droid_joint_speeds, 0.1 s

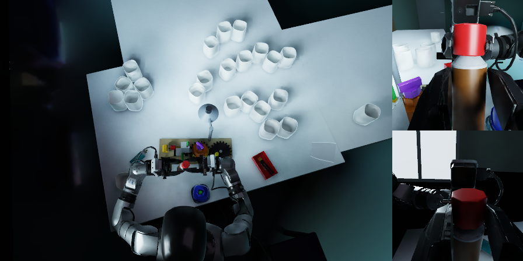R joints -34 -18 17 15 43 -6 74, 262 21 213, -6 95 31, 100 5 3, 28. L joints -26 46 -17 0 -49 0 -65, 261 39 190, 7 -99 10, -100 -7 1, 34. Camera 77 -22 1150, 33 0 -94, -1 -100 0

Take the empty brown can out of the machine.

[-0.04, -0.08, -0.02, -0.22, 0.07, 0.21, -0.08, 1.00, 0.00, 0.01, 0.00, -0.01, -0.01, 0.01, 0.01, 1.00]
